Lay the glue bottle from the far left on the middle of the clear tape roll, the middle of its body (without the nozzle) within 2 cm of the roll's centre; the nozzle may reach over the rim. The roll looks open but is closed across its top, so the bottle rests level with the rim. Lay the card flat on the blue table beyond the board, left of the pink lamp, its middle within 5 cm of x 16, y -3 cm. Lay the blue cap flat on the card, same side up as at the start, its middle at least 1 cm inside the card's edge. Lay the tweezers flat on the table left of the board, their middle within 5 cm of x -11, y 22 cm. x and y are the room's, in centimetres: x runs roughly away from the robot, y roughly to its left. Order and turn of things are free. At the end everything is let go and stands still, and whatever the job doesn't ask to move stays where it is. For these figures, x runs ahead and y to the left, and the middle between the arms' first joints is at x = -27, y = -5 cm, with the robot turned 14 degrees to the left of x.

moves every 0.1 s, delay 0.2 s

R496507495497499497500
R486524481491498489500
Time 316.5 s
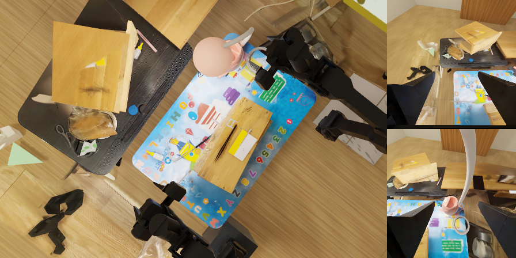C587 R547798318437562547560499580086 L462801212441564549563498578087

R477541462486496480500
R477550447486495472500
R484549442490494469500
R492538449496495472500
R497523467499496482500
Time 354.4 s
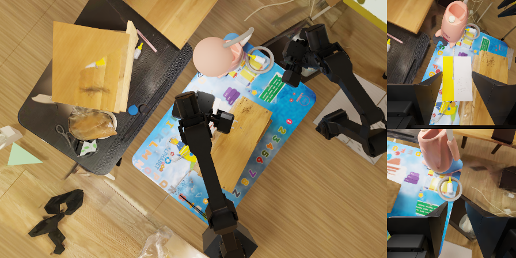C587 R575843323452585523539497592035 L509832281523588541594491466057

L478565526504509506500
L487542514502506504500
L495518505501503502500
L499502501
L501499501
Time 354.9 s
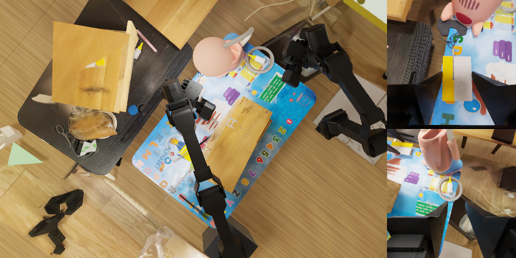C587 R575843323452585523539497592035 L498864294521588542588502452057

hold
hold
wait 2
L501501499
L502503499
L502504499
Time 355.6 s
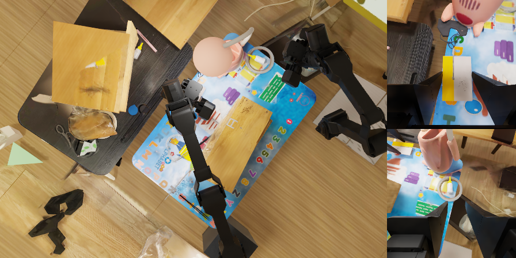C587 R575843323452585523539497592035 L498864294521588543588502452057

L502504499
L501504499
L501504500
L500504500
L500504500
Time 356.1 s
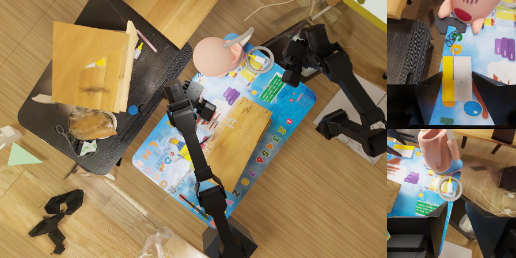C587 R575843323452585523539497592035 L499866294521588543587502452057

L500504500
L500505500
L500504500
L500503500
L500504500
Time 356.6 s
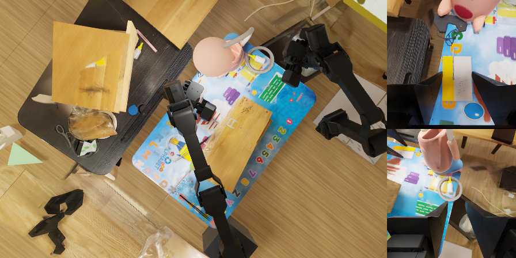C587 R575843323452585523539497592035 L499868294521588543587503452057

L500500500
L500500500
hold
hold
hold
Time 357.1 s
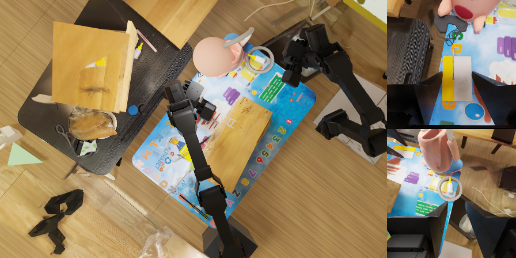C587 R575843323452585523539497592035 L499868294521588543587503452057

L500502500500500500515
L500501500500500500515
L500501499500500500510
hold
hold
hold
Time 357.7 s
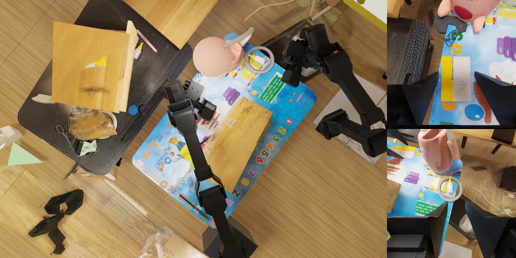C587 R575843323452585523539497592035 L499868294521588543587503451072

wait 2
L500490500
L500479499
L500468500501495500495
L502464501503491499495
L502465501503489499492
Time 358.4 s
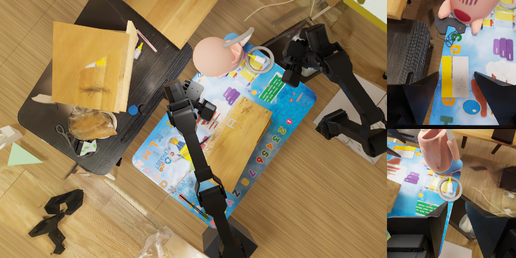C587 R575843323452585523539497592035 L499864294521588542588502452070

L504466500502489499492
L502478500502494500492
L501491501
hold
L501498501
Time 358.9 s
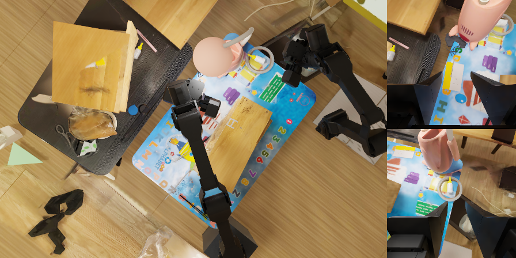C587 R575843323452585523539497592035 L500850294515587548594503466056

L501497500
L501497501
L501497501
L499498501
hold
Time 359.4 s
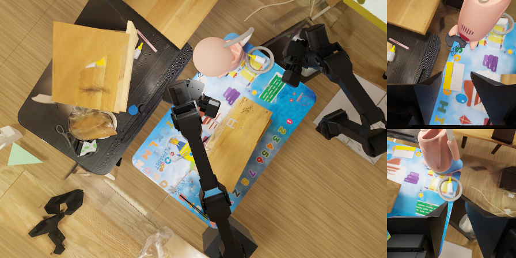C587 R575843323452585523539497592035 L499850294515586548594503466056

hold
L496502500500497500500
L485506501500491501500
L469513502501481503500
L452516502503472505500
L442520499505466505500
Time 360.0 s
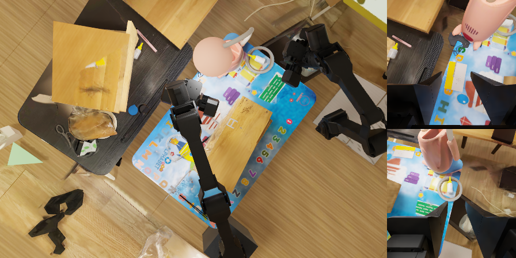C587 R575843323452585523539497592035 L496852294510586549596504473056

L435519493507461504500
L432517487510458504500
L434513481513458504500
L439511476515460504500
L446507473516463504500
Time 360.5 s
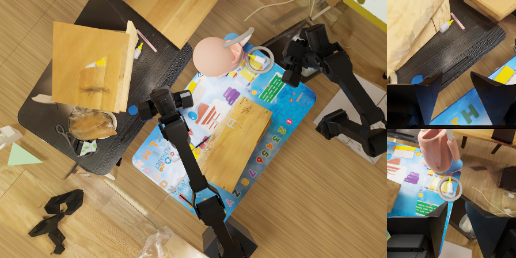C587 R575843323452585523539497592035 L466861291469580552592512536056

L456504474515469504500
L468502478512476503500
L482501486507486502500
L493500494503494501500
L498499499
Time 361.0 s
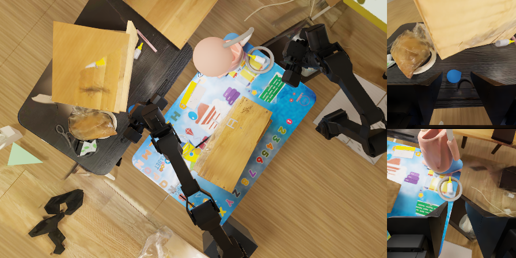C587 R575843323452585523539497592035 L444864280438565544559503580056

hold
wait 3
L499500501
L499502502
L499504502
L500504502
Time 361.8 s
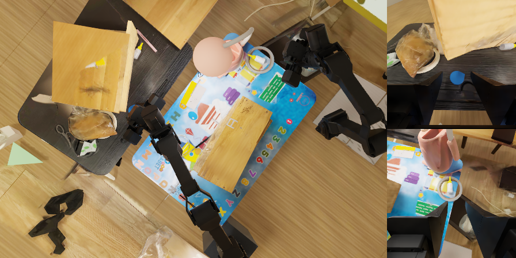C587 R575843323452585523539497592035 L443864279436564543557502582056

L499503502
L499503502
L499504502
L500503501
L500503501
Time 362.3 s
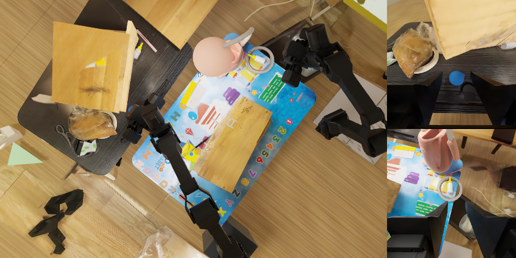C587 R575843323452585523539497592035 L442865280436564543557503582056

L500505501
L499505501
L499503501
L499502500
L500503500
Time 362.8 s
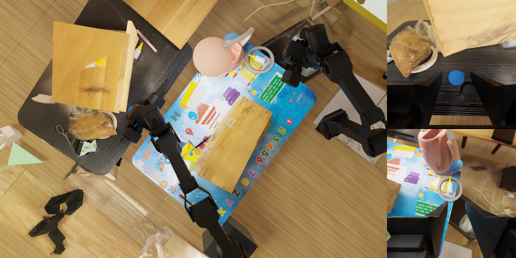C587 R575843323452585523539497592035 L442867280436564543557503582056

L501505500
L501505500
L500505499
L500504500
L500504500
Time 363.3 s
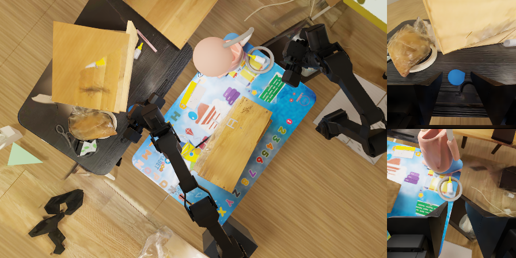C587 R575843323452585523539497592035 L442869280436564543557502582056

L500505500
L500505499
L500500500
hold
hold
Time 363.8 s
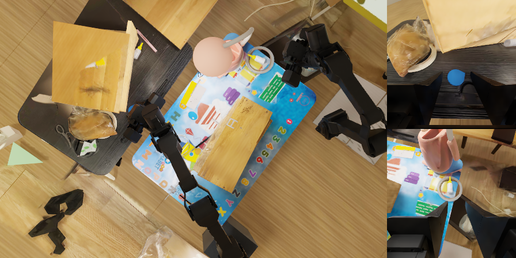C587 R575843323452585523539497592035 L442869281436563543557502582056

hold
hold
L500501500501500500495
L500501500501500500495
L500502500500500500492
L501501500500500500492
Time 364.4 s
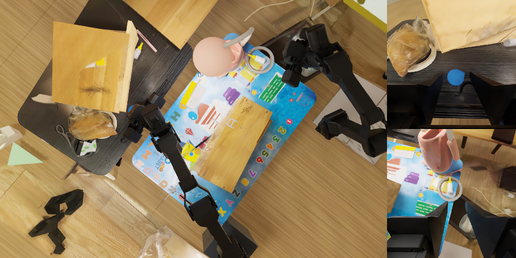C587 R575843323452585523539497592035 L442869281436563543557502582050

L500501499500500500495
L500501500500500500492
L500501501500500500492
L501499501501500500492
L500501500500500500492
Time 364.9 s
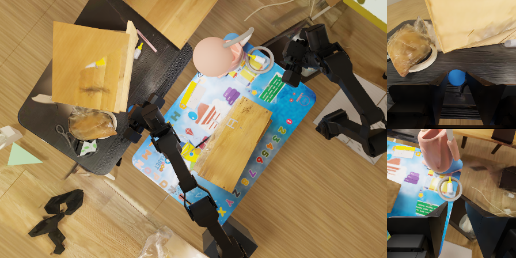C587 R575843323452585523539497592035 L442869281435563543557502582035

L500501500500500500495
L500500500500500500492
L500500500500500500495
L500500500500500500495
L500489500500500500506
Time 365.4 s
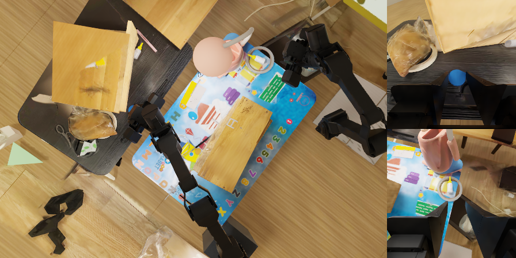C587 R575843323452585523539497592035 L442869281435563543556502583033

L500477499
L508476498498501498500
L514478497497502496500
L511488498498502497500
L503494500
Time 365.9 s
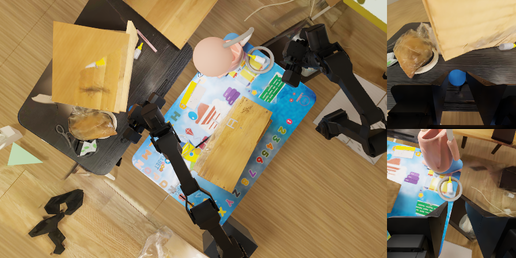C587 R575843323452585523539497592035 L444863280437565542558503582033

L499497501
L499497501
L499497500
L499498500
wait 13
L529500512497508497500
L594503530490525491500
L648503534485539486500
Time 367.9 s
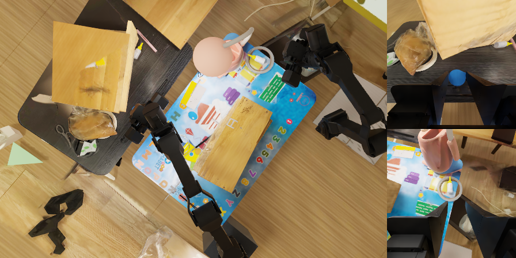C587 R575843323452585523539497592035 L447861280440568542559502580033

L602502518489527490500
L562501504493517494500
L523500499497506498500
L514500500498503499500
hold
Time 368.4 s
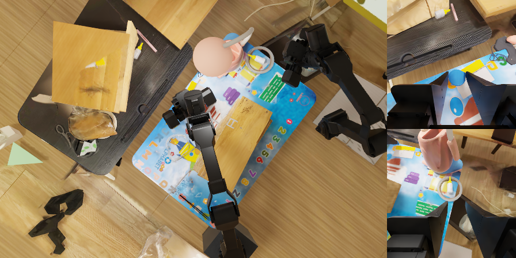C587 R575843323452585523539497592035 L491862290470582549587502550033

L497499500
hold
hold
hold
hold
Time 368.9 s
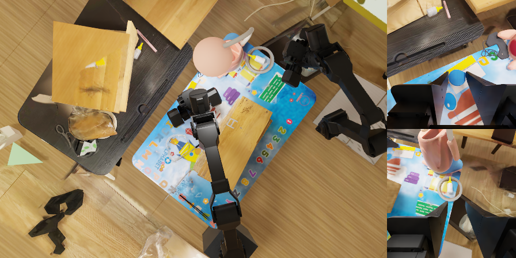C587 R575843323452585523539497592035 L494862290472583548588502548033

L501502500
L501503499
L502504499
L502504500501500500500
L501505499
L501504500
L500503500
L500503500
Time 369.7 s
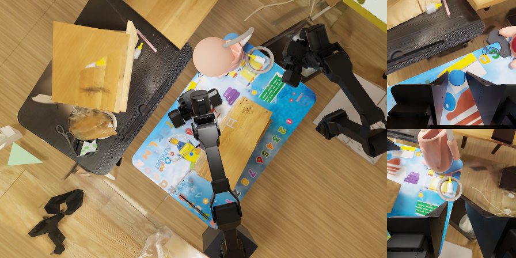C587 R575843323452585523539497592035 L494864289472583549588501548033

L500504500
L500504500
L500505500
L500504500
L500504500
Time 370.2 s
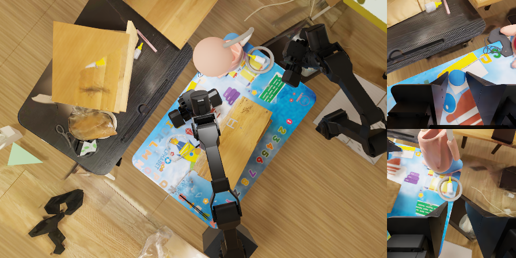C587 R575843323452585523539497592035 L494865289472582549588501548033

L500505500
L500505499
L500500500
hold
hold
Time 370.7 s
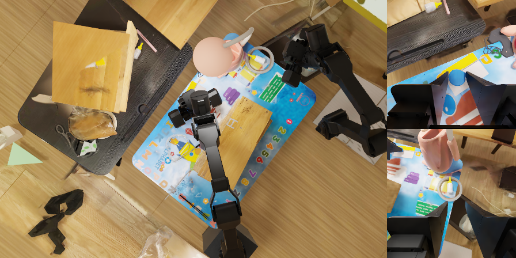C587 R575843323452585523539497592035 L494866290472582550588501548033

hold
hold
L500501500501500500514
L500500500501500500514
L500501500500500500509
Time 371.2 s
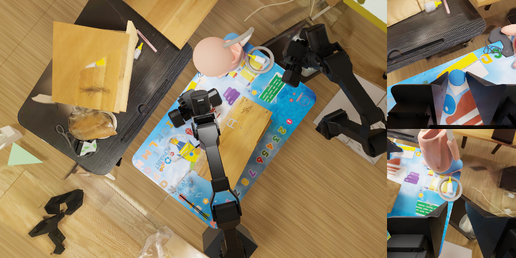C587 R575843323452585523539497592035 L494866290472582549588501548035

hold
hold
hold
hold
hold
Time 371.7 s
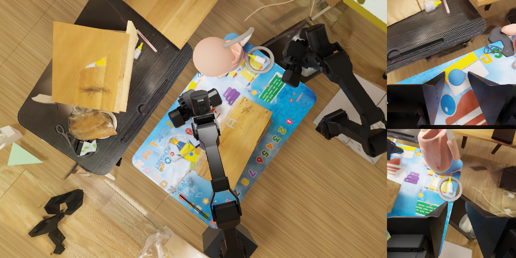C587 R575843323452585523539497592035 L494866290472582550588501548045

L500489499
L500478499
L501466497
L503460495
L505458492
L506458491
L503475494
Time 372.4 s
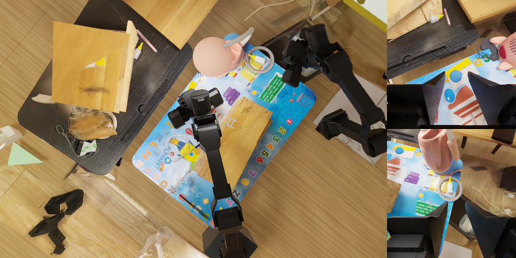C587 R575843323452585523539497592035 L495852288472582550588501548045

L501491499
hold
hold
hold
hold
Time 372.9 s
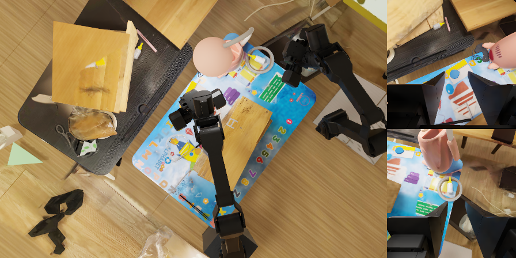C587 R575843323452585523539497592035 L496844287472582550588501548045

hold
hold
hold
hold
hold
